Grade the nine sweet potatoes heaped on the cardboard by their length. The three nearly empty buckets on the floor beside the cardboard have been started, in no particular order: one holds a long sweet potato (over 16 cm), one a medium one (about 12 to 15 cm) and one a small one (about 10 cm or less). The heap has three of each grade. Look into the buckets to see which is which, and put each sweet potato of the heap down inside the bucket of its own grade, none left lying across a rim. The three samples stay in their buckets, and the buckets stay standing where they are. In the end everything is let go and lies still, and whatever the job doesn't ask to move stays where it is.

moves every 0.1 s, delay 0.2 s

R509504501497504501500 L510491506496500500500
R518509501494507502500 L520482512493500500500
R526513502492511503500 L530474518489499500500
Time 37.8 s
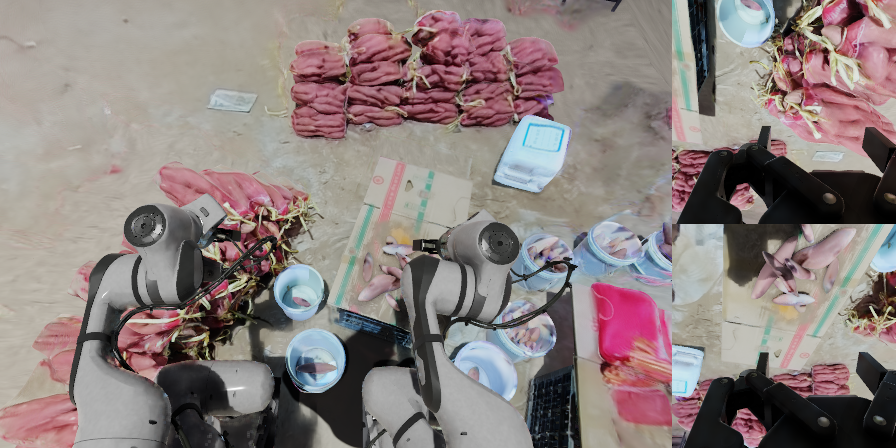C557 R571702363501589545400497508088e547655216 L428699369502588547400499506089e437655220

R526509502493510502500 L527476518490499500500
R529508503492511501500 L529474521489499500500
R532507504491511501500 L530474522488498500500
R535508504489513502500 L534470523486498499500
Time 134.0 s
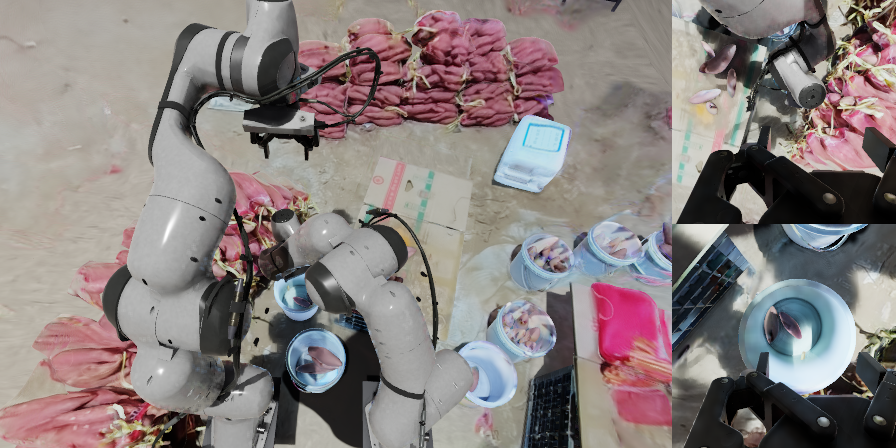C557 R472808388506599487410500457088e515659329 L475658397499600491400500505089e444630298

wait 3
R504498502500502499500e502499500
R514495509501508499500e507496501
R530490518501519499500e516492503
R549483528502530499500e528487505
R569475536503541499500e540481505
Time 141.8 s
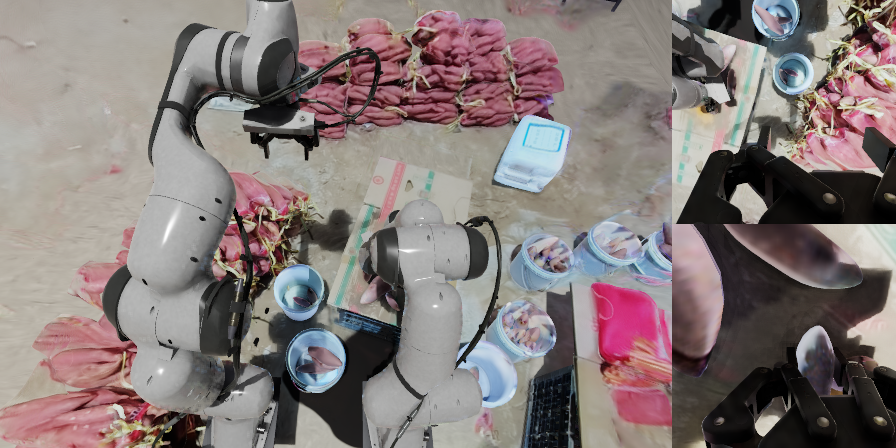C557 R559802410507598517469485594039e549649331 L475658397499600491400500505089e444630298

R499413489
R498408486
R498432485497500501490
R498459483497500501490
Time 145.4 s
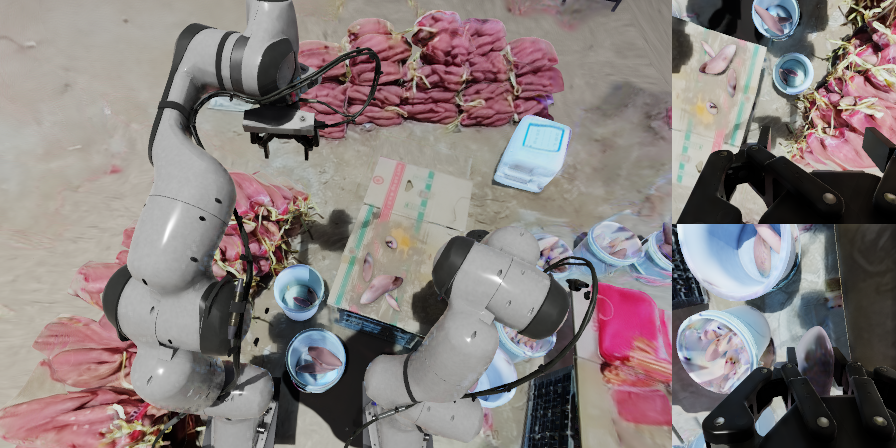C557 R628795353522596480415529544039e575640310 L475658397499600491400500505089e444630298

R528531409483470516490e540513490
R520529414485472517490e538513487
R512526422487474517490e535513486
R506524431489476517490e532512485
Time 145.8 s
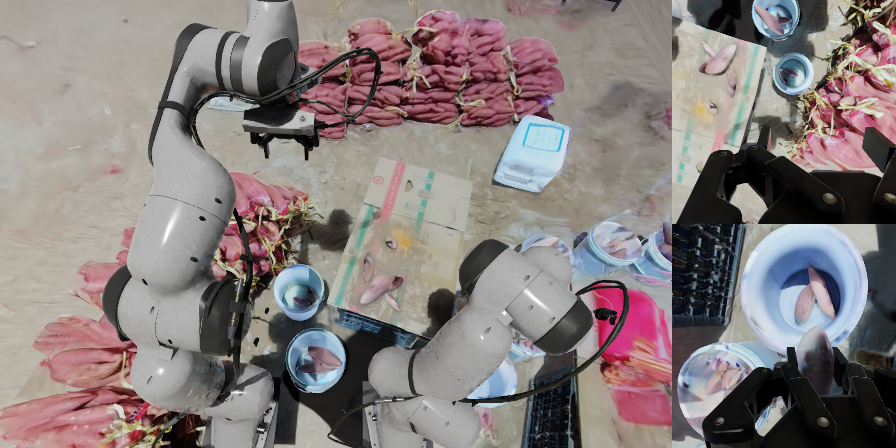C557 R637802327518593468404524516039e584642308 L475658397499600491400500505089e444630298

R501521441492479516490e528511486
R499518452494482514490e523509487
R497514464496486512490e519508489
R497511477498490509490e514506492
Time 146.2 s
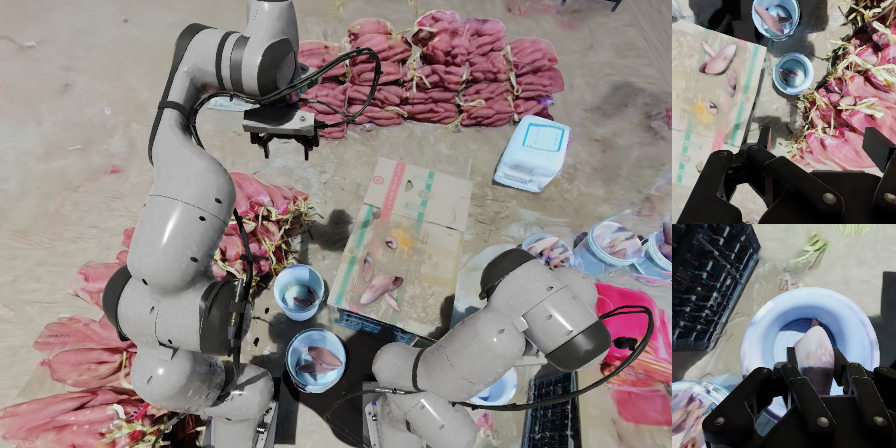C557 R640808305512591460401510493039e592645304 L475658397499600491400500505089e444630298

R498508489499493506490e510505496
R499506497500495504490
R499505500501497503490
R499505501501497503490
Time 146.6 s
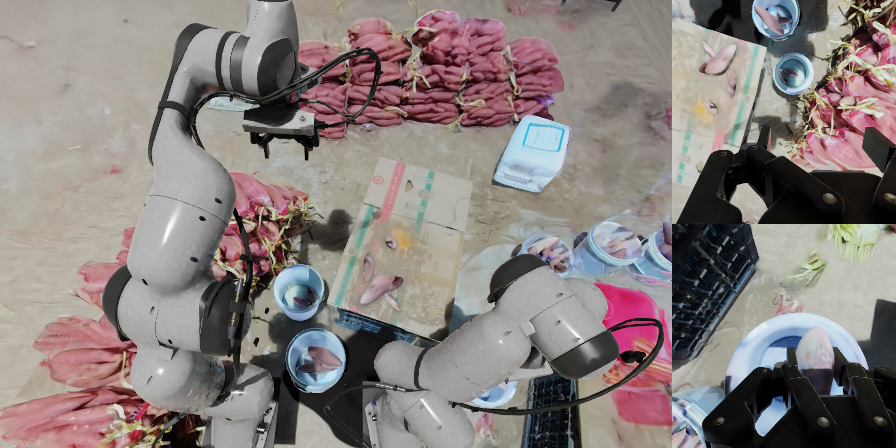C557 R639810297509590458401503484039e595646301 L476658397499600491400500505089e444630298

R499505501501498503490
R499505501501498503490
R499505501501499503490
R500504501
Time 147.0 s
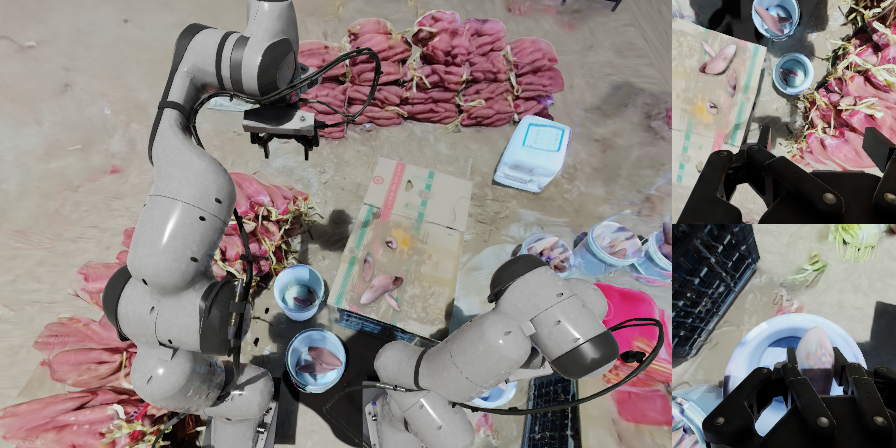C557 R639810297509590457402502482039e596646301 L476658397499600491400500505089e444630298

R501503502
R502502503
R502502504
R501501503
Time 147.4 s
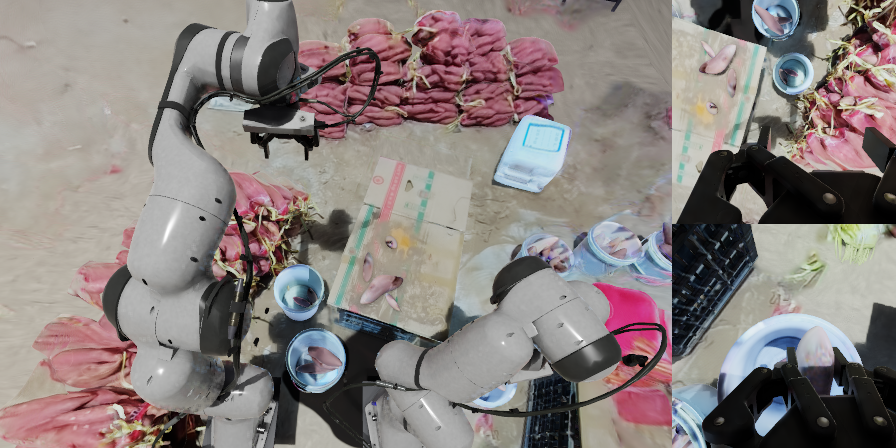C557 R639811296508590458402499481039e597646300 L476658397499600491400500505089e444630298

R500501502
hold
hold
hold
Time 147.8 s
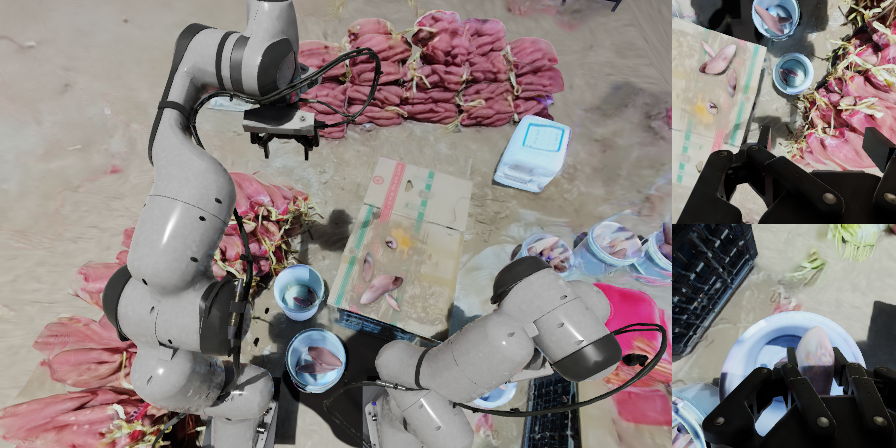C557 R639811297507591458402499482039e597647301 L476658397499600491400500505089e444630298

R500511501
R500523501501500499490
R500537501
R502547499
R503545499
R504548499
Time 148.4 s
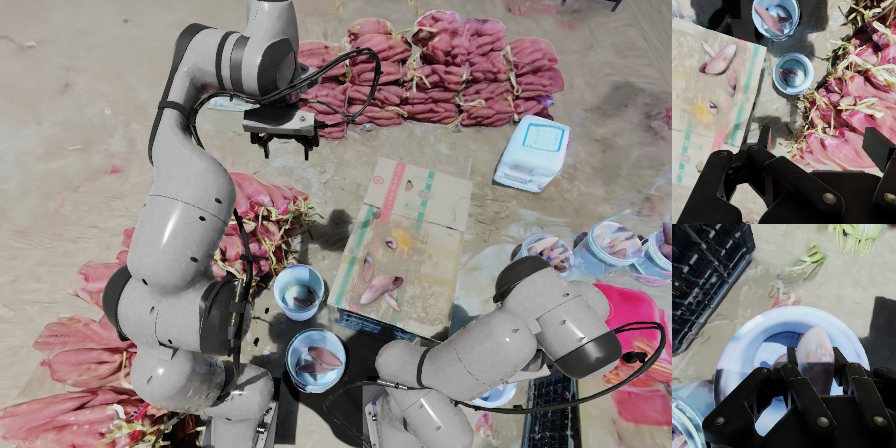C557 R638816298506591460402499482039e600650303 L476658397499600491400500505089e444630298

R505549500498499497490
R505543500499499497490
R505546500499499497490
R505548499
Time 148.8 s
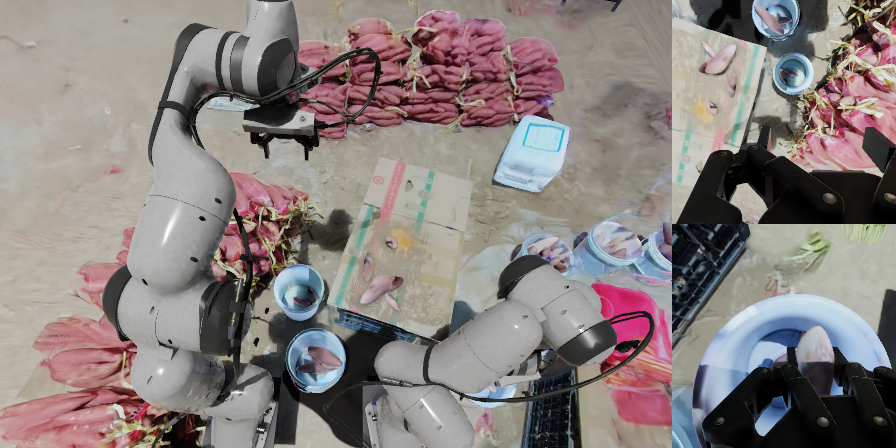C557 R638829298506591459402498482039e608661310 L476658397499600491400500505089e444630298

R506542499
R506537498
R506532498
R506525498
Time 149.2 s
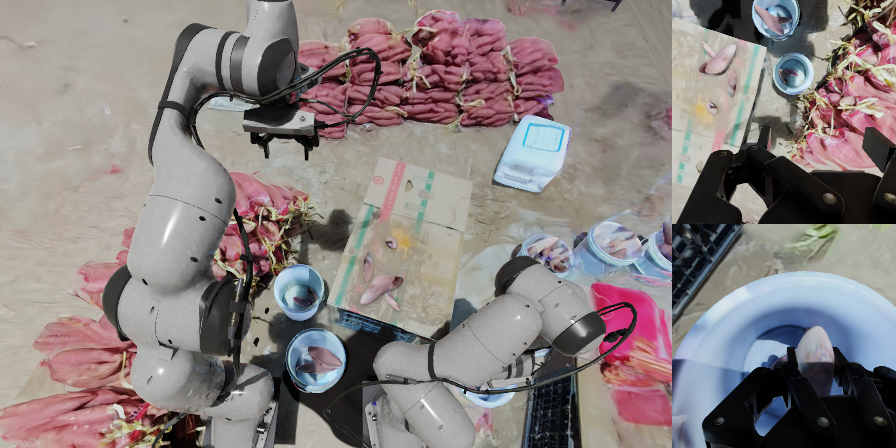C557 R638841298506591459402498482039e613673316 L476658397499600491400500505089e444630298

R505521498
R505517498
R504516499
R504515498
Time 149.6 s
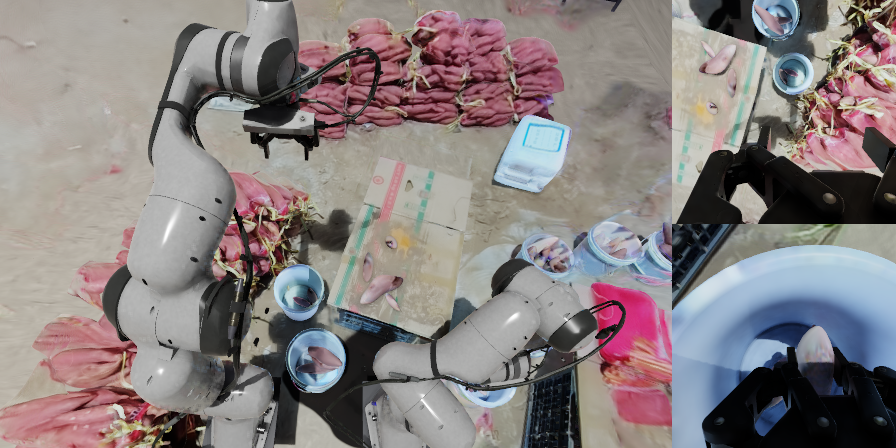C557 R638850298506591459402498482039e615682319 L476658397499600491400500505089e444630298

R504515498
R503512498
R503509498
R503505498499499498522
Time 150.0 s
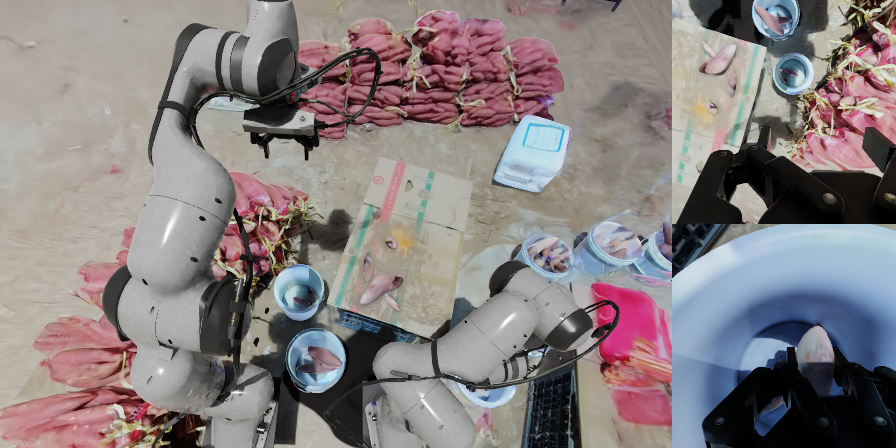C557 R638854298506591459402498482039e616686320 L476658397499600491400500505089e444630298

R503502498499499498522
R503500498499499498522
R502499497499500498515
R502499497499500498505
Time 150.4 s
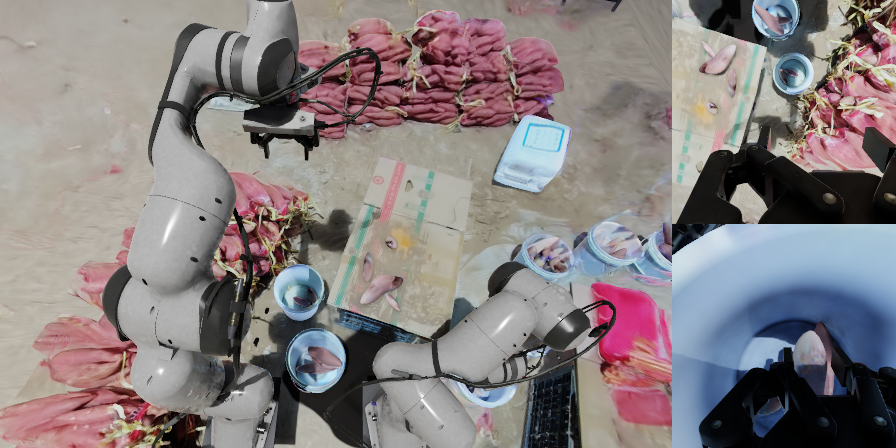C557 R639856298506591459402498482050e616688321 L476658397499600491400500505089e444630298

R501499497
R501499497
hold
hold
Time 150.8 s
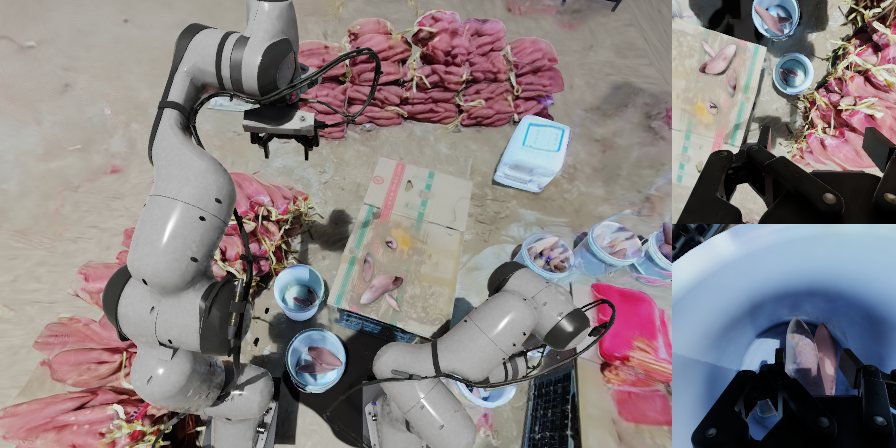C557 R639855298507591459402499482061e616688321 L476658397499600491400500505089e444630298

hold
hold
hold
R500496500
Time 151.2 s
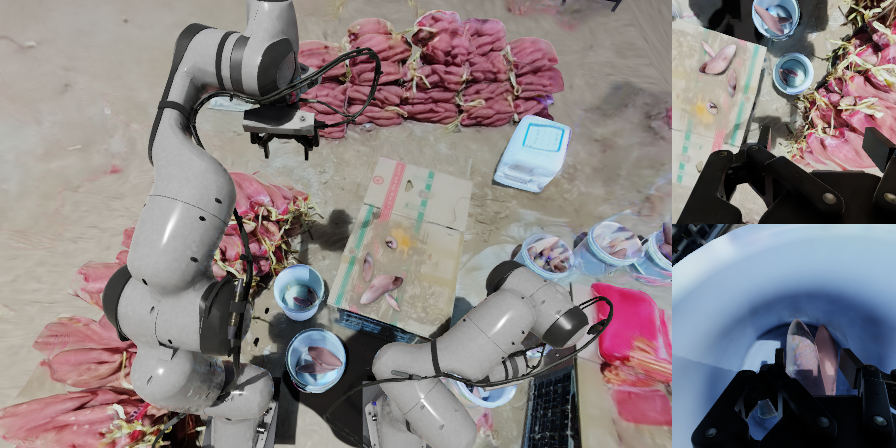C557 R639855297508590458402500482061e615687321 L476658397499600491400500505089e444630298

R500492500
R500480501
R500467501
R499449501
R497433499
R496423496499499501522
R493417494499500502522
R491417494507500504519
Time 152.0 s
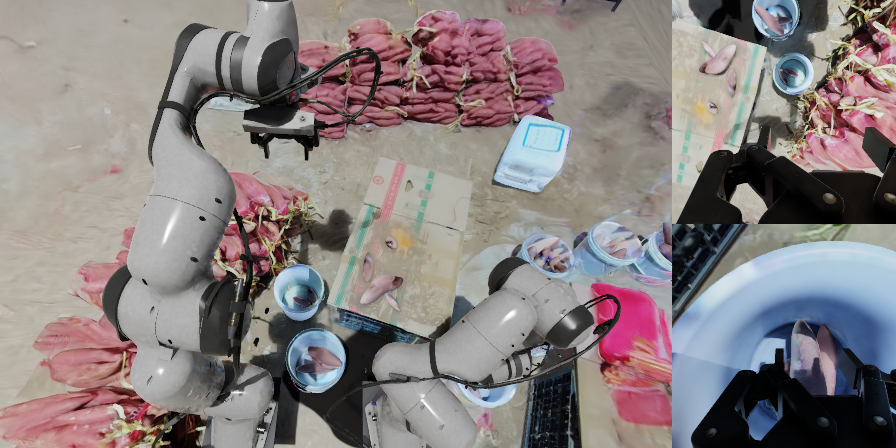C557 R641846299510591459402502481062e613679319 L476658397499600491400500505089e444630298

R488417494515500506509
R487418493522500507500
R487419494527501508500
R488438494520500506500
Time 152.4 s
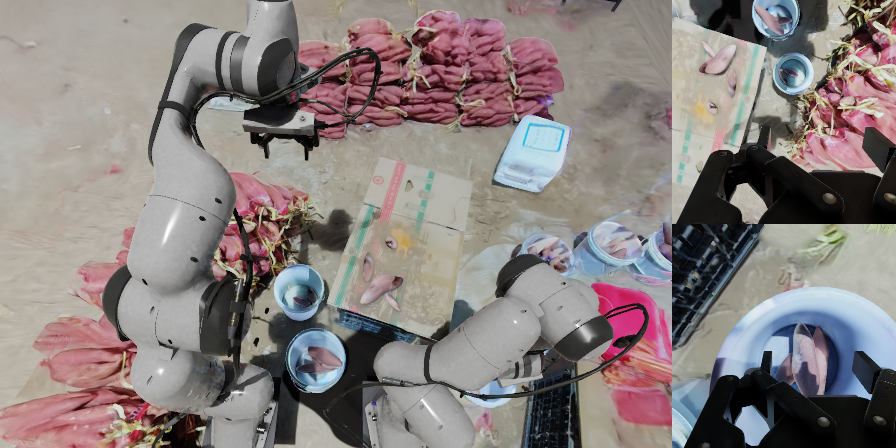C557 R642827299509594466402502481082e607661308 L476658397499600491400500505089e444630298

R489457495512499503500
R488475498506498502500
R488488505503498502500
R490494506502498502500
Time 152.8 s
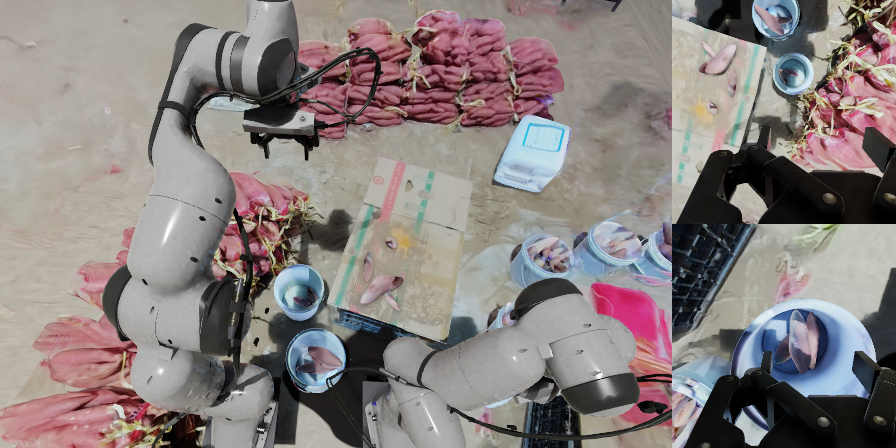C557 R641811297505599484402502483082e601646289 L476658397499600491400500505089e444630298

R493495502
R496494499
R498494497
R500495497
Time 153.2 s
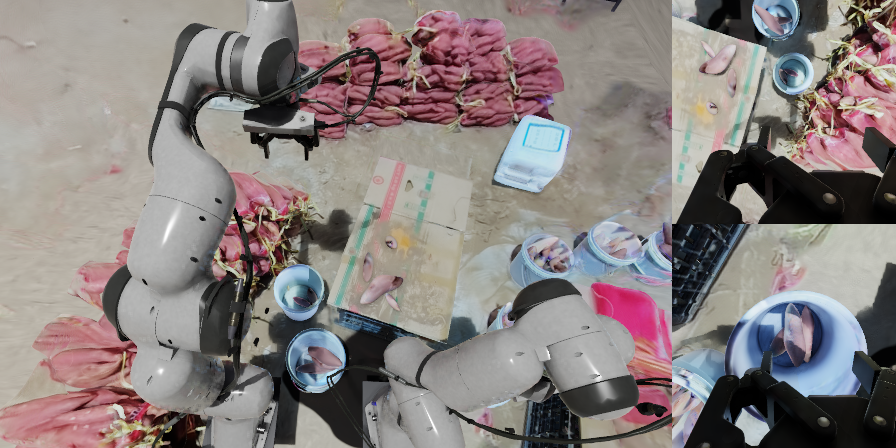C557 R639811299503599485402500482082e599645288 L476658397499600491400500505089e444630298

R500497498
hold
hold
hold
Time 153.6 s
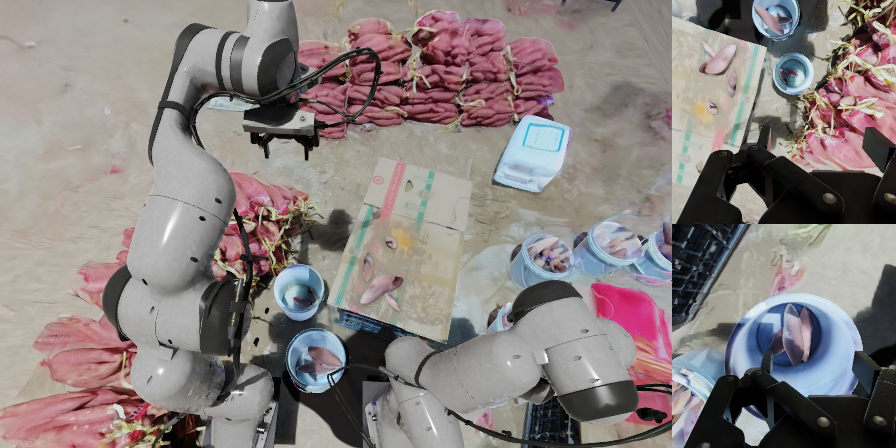C557 R639809298503599486402500481082e598644287 L476658397499600491400500505089e444630298

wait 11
R503501504e501501503
R508499515499499499500e500501509
R515497533499497497500e498502518
R520494555498495496500e494503529
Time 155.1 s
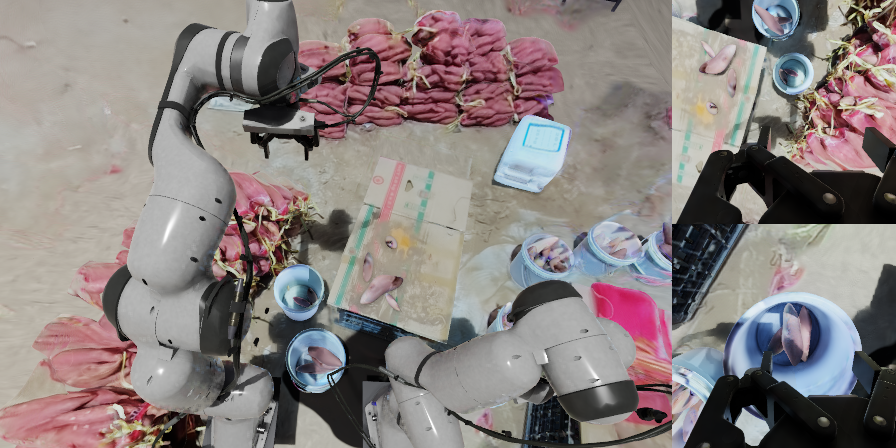C557 R639809299503599486402500482082e598644288 L476658397499600491400500505089e444630298

R521491579498493495500e490504540
R515489603499492495500e485505548
R504486624500490495500e480506554
R486484639502489496500e473507556
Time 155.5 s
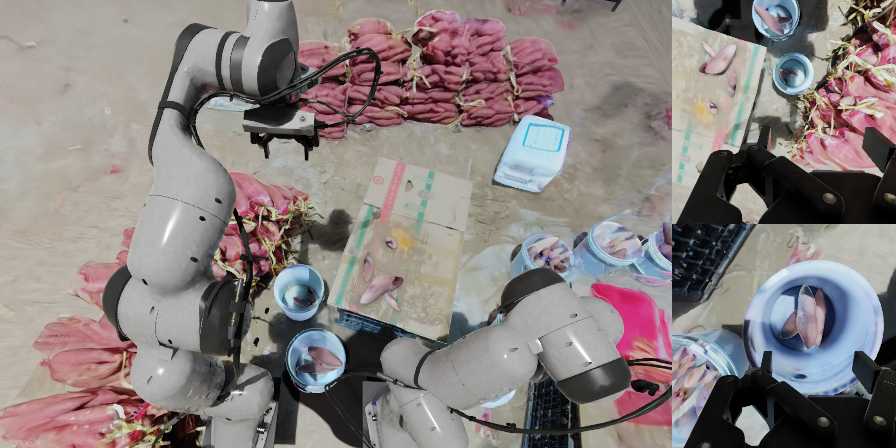C557 R643807314508599486403504478082e595644295 L476658397499600491400500505089e444630298

R486489600501492498500e480506540
R470488605502491499500e476507540
R452486612503491500500e470507539
R425482629505489502500e461508543
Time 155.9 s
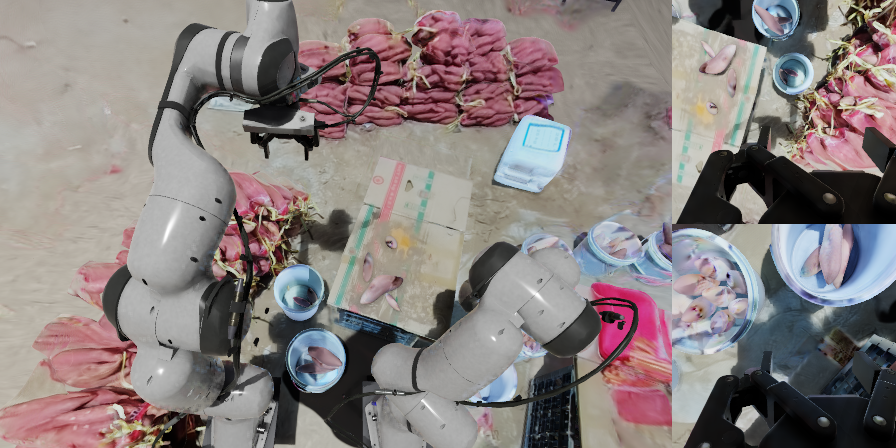C557 R639802353513599490406509468082e587645310 L476658397499600491400500505089e444630298

R437487599503491502500e469507533
R418485597503491504500e464507531
R406485590504491506500e462507528
R388482590504491508500e457507526
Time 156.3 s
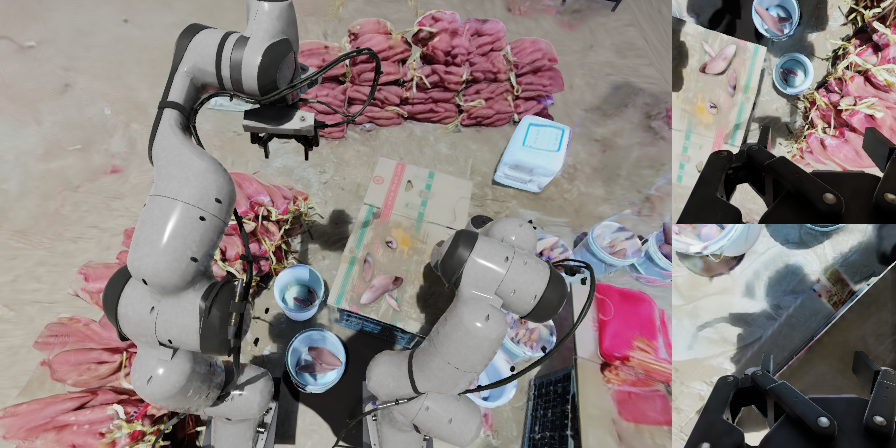C557 R618796387512599496409509459082e577646320 L476658397499600491400500505089e444630298

R415487565502492506500e468506519
R412488554502491506500e469506516
R421489543501493506500e473506513
R426490536501494506500e475506511
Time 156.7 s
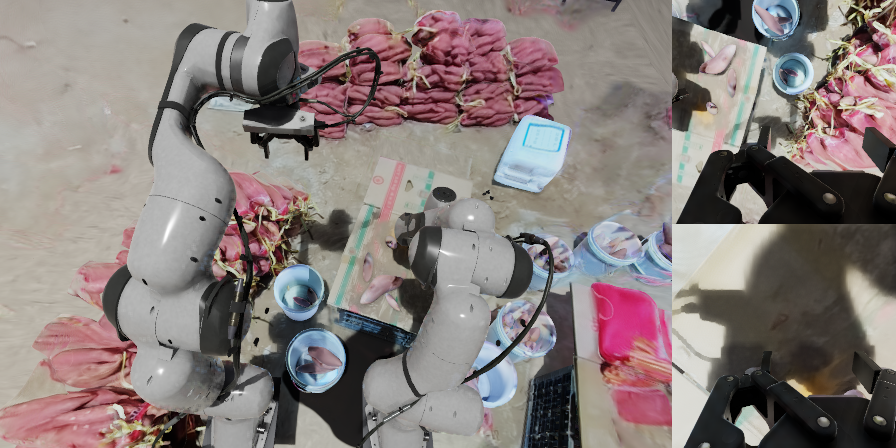C557 R586791411505600501412505452082e565647326 L476658397499600491400500505089e444630298

R442492527500495505500e481505509
R468496516500496503500e489504506
R492499508
R505501504
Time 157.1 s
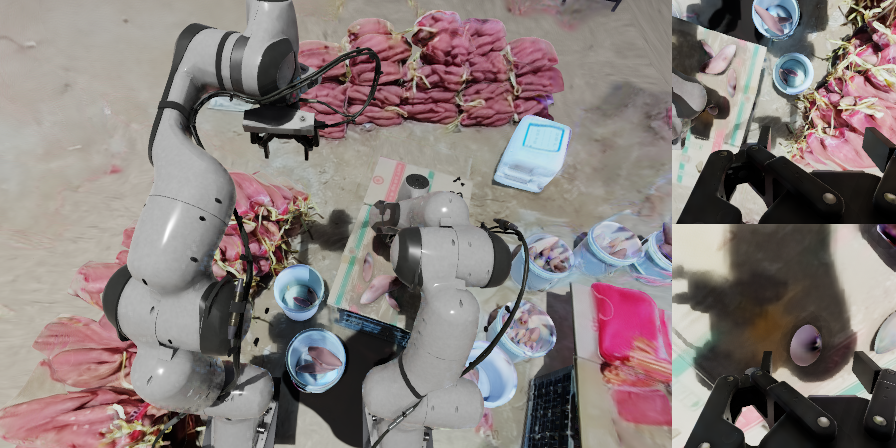C557 R562788421499600503415501447082e557648329 L476658397499600491400500505089e444630298

R509501502
R508501503
R507500503
R505500503
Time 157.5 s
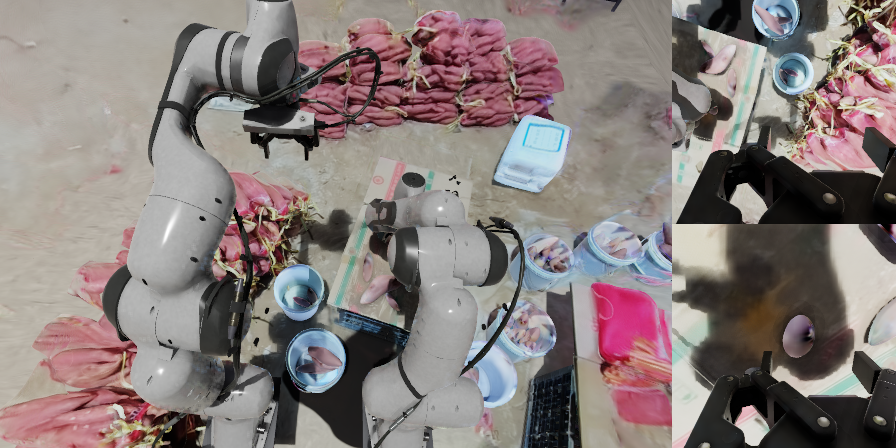C557 R561788422498600503416500446082e556648329 L476658397499600491400500505089e444630298

R503500502
hold
hold
hold
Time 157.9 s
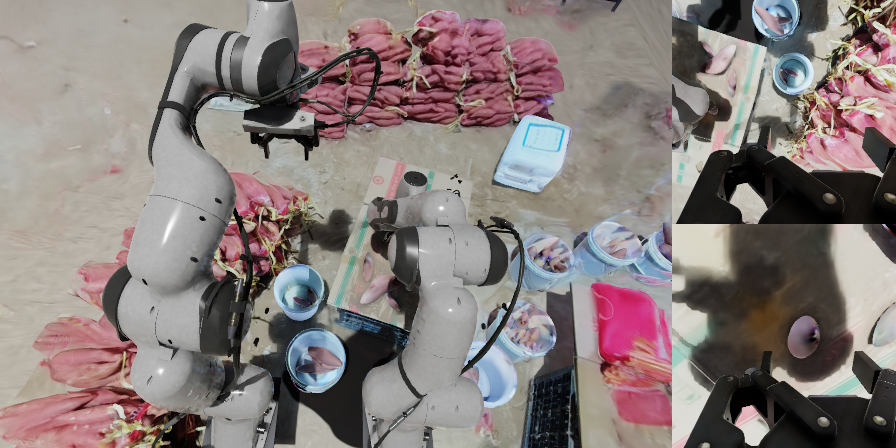C557 R562788422498600503416500446082e556648330 L476658397499600491400500505089e444630298

hold
R499508500500506500500
R498516500499511499500
R498523500499516499500
R497527502499518498500
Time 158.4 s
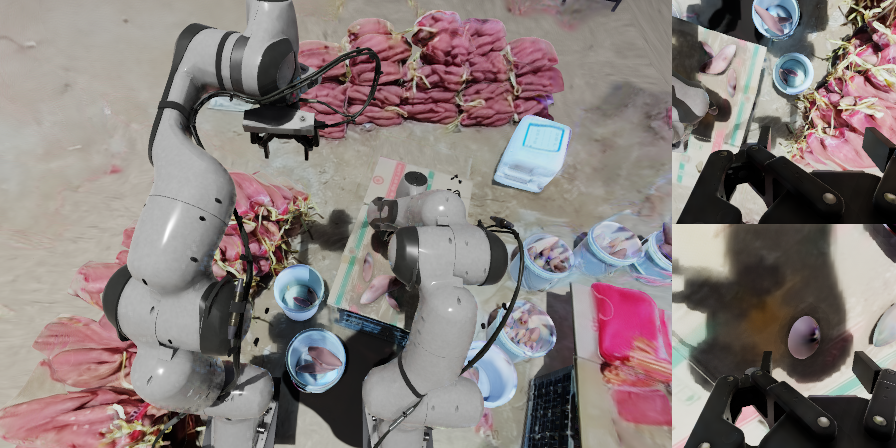C557 R562789422498600503415499447082e556649330 L476658397499600491400500505089e444630298

R496527504500514498500
R496525507502509498500
R497523508503506498500
R499522507503504498500
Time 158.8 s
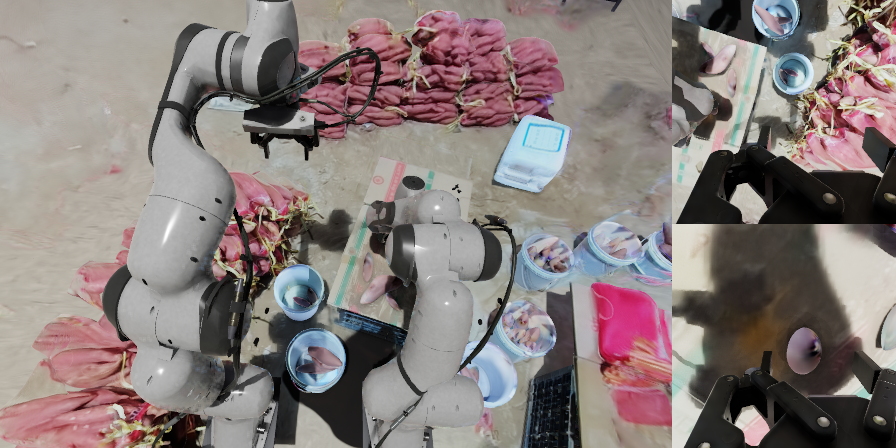C557 R562796421498600499409498459082e556653334 L476658397499600491400500505089e444630298

R500521507503503498500
R499521507503503498500
R499516507503503499500
R498512506503503499500
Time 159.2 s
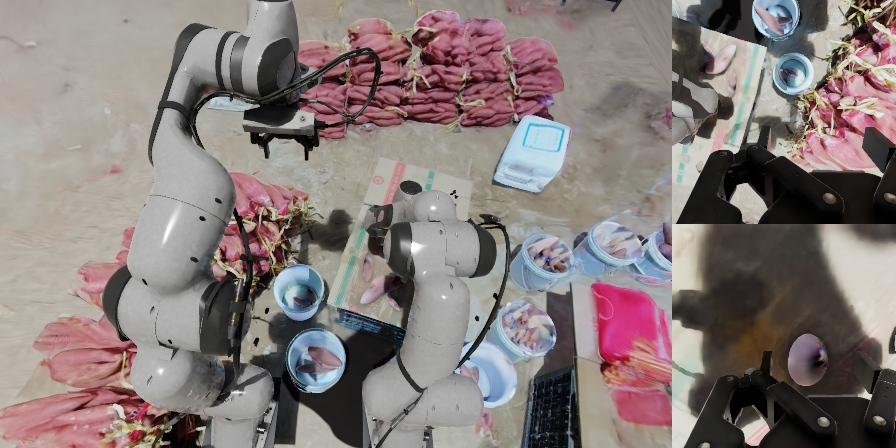C557 R562802421498600499408498460082e556656337 L476658397499600491400500505089e444630298

R498507506503502499460
R498503506503502498460
R498501506503502498460
R498500505503502498460
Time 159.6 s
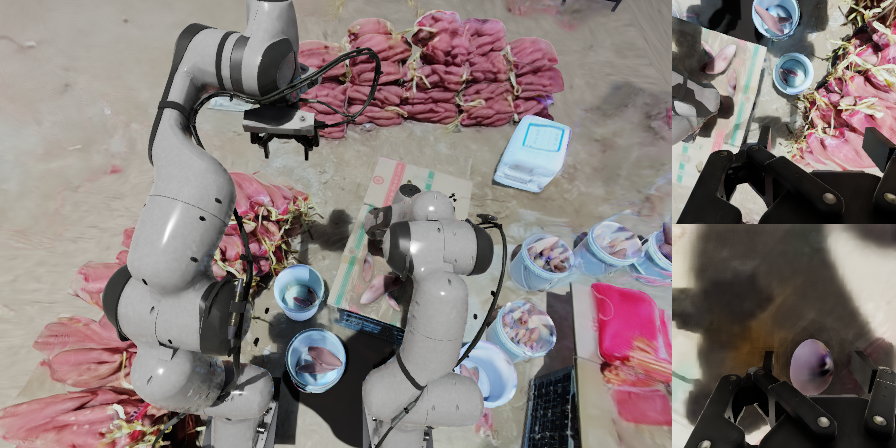C557 R562805421498600499408498460074e556658339 L476658397499600491400500505089e444630298

R498500505503502498460
R499501504503502498460
R498501503502502499462
R499501501501501499462
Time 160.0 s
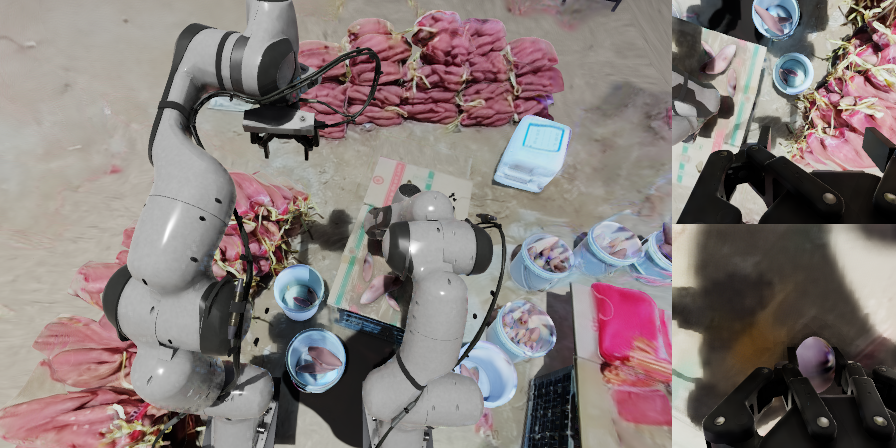C557 R562805422498600500408499461037e556658339 L476658397499600491400500505089e444630298

R499501500501501499462
hold
hold
hold
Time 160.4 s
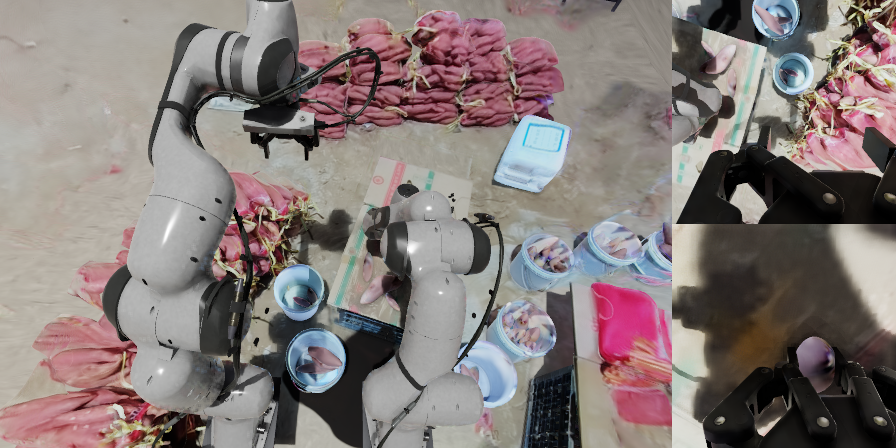C557 R561805423499600501407500462037e555659340 L476658397499600491400500505089e444630298

hold
R500495499
R500489499
R500475499
R500461498
R501443497
R501430493
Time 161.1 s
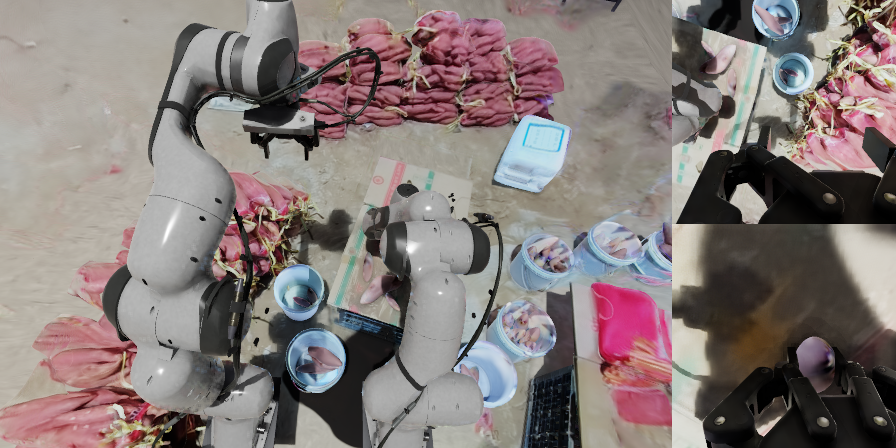C557 R561804424499600502407500463037e554658339 L476658397499600491400500505089e444630298

R502421488
R502418485497499500490
R502419483497499500490
R503422481497499500490
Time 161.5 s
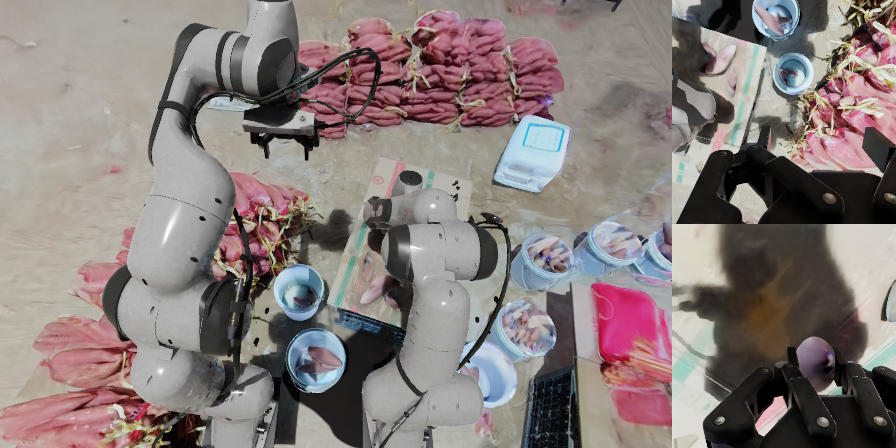C557 R561785427499600505407501463037e554649331 L476658397499600491400500505089e444630298

R503444481496499499490
R503465482496499499490
R503484483496499499490
R503494484496499499490
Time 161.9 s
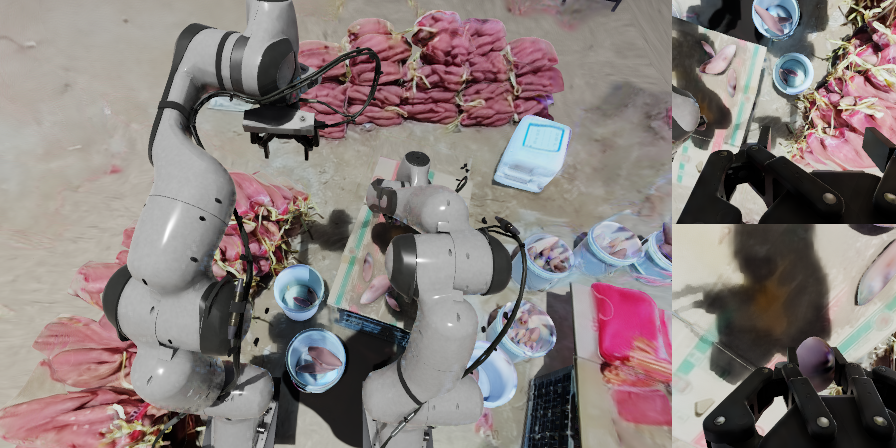C557 R560767427498600505407501463037e554642322 L476658397499600491400500505089e444630298

R504497485496499499490
R504495487497499499490
R503493490
R502493493
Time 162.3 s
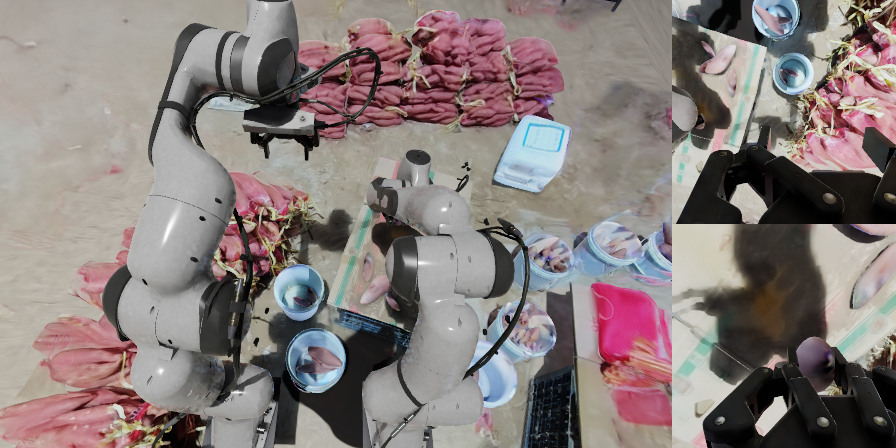C557 R561767425499600504407500462037e554641320 L476658397499600491400500505089e444630298

R501494495
R501496497
hold
hold
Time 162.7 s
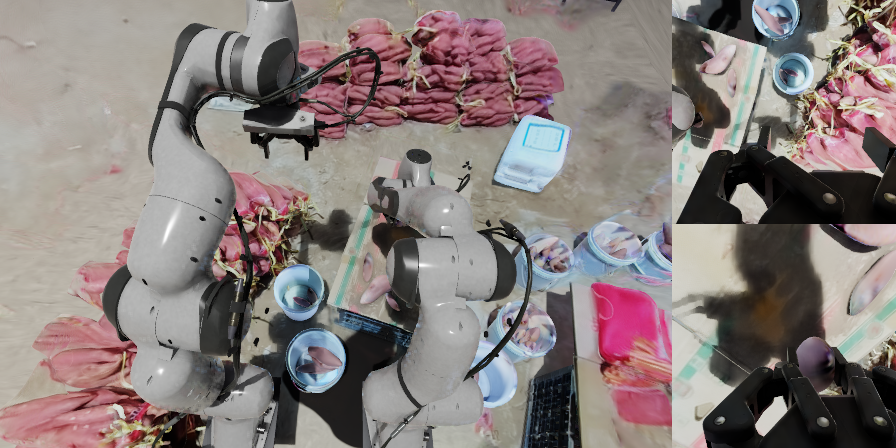C557 R561766423499600502408500462037e554640319 L476658397499600491400500505089e444630298

R500502501
R500502502
R500502502
R500502503
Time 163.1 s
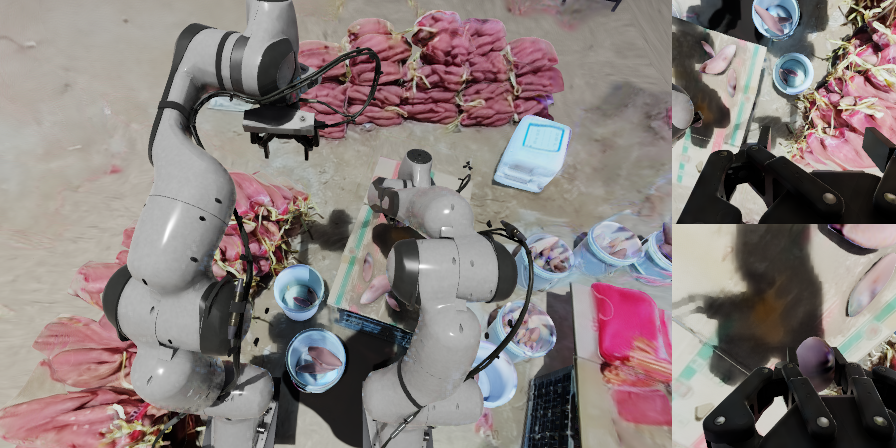C557 R561765422499600502408500462037e554640318 L476658397499600491400500505089e444630298

R500502503
R500502503
R500501503
R500501503
R500501503
R500501503
R500501503
R500501503
R500501503
R500500503
R500500503
R500500502
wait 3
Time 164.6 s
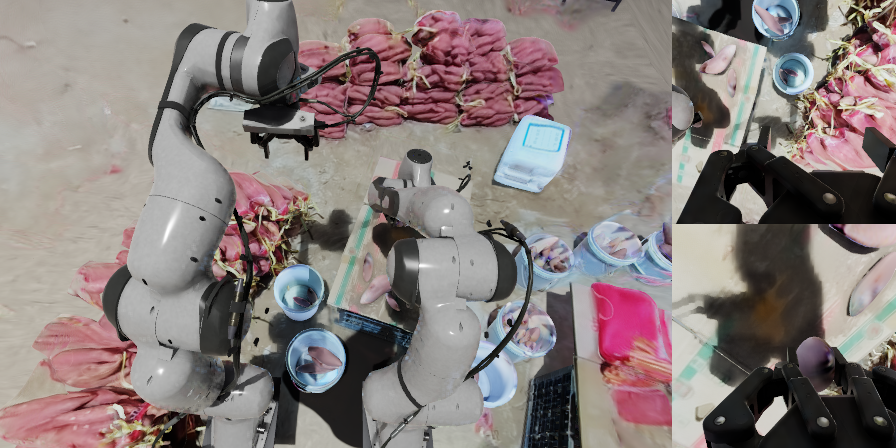C557 R561766423499600502407500462037e553640319 L476658397499600491400500505089e444630298

R494503501e499501502
R479512501499502501490e495505508
R457525500497505502490e488510516
R431540498495508502490e480517524
R406554494493511503490e470524532
R386566487491514503490e461531536
R375575476490516503490e453537537
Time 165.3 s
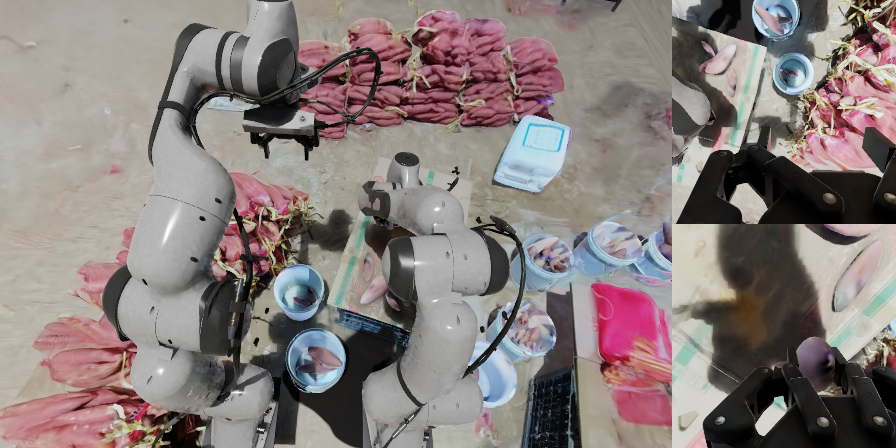C557 R550772422498600499406498466037e551643323 L476658397499600491400500505089e444630298

R411556481493512502490e463529527
R412558473492513500490e459532524
R412560463491515499490e456535520
R402567448490518498490e448539517
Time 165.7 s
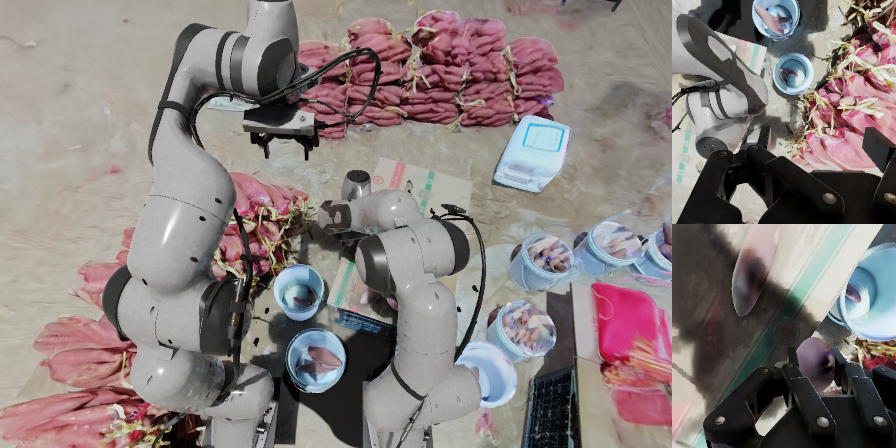C557 R515792415496599490403494478037e539652332 L476658397499600491400500505089e444630298

R398572436489517496490e442543513
R429553452492513497490e456533508
R441548454493512496490e459531504
R453541458494512496490e465528501
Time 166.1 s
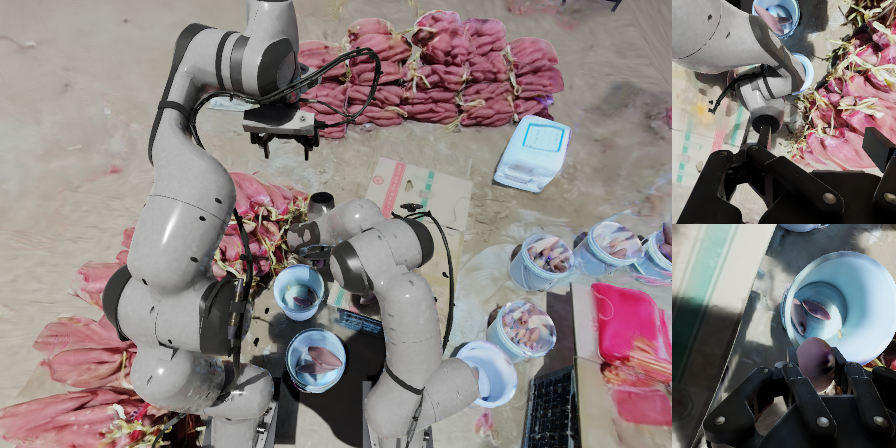C557 R487810399496598481400495494037e526661337 L476658397499600491400500505089e444630298

R460536460495511496490e469524499
R469528467496508497490e475519498
R482517480498506498490e483512497
R493507492499504499490
